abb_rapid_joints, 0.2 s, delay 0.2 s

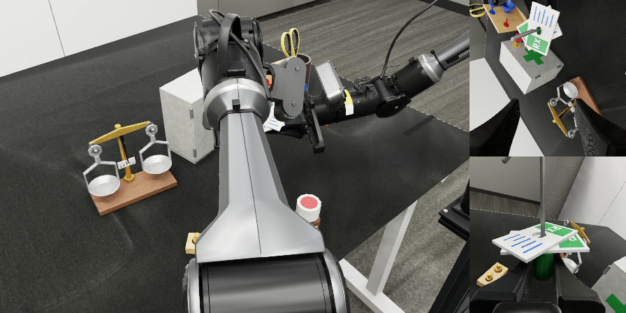R joints 41 89 -41 -34 -41 1, 306 4 236, 50 85 -13, 83 -44 33, 20. L joints -31 69 -75 -2 55 102, 279 124 340, 54 -43 -72, -47 55 -69, 55. Camera -143 470 685, 59 -50 -64, -65 -76 -1
T_ROB_R: MoveAbsJ [40.6,89.0,-41.2,-34.1,-41.0,0.9], vmax, fine, tool0;
T_ROB_R: g_MoveTo 19.6;
T_ROB_L: MoveAbsJ [-31.0,69.4,-74.9,-1.8,55.0,102.1], vmax, fine, tool0;
T_ROB_L: g_MoveTo 55.1;

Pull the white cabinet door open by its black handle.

T_ROB_R: MoveAbsJ [36.6,83.6,-32.6,-18.7,-44.4,-6.2], vmax, fine, tool0;
T_ROB_R: g_MoveTo 6.6;
T_ROB_L: MoveAbsJ [-31.1,74.1,-73.5,6.3,48.0,83.2], vmax, fine, tool0;
T_ROB_L: g_MoveTo 55.5;
